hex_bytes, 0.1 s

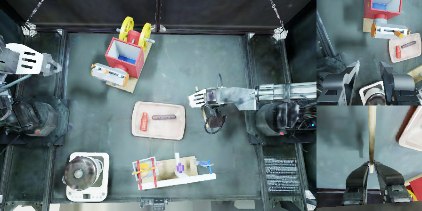R 203 794 224, -7 97 23, -98 -2 -22, 8. L -269 514 220, 29 95 12, 93 -25 -26, 33. Camera 850, 4 97 22, 100 -4 0

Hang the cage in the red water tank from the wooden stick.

8108B17A87B283A820FFF800800800800800800749
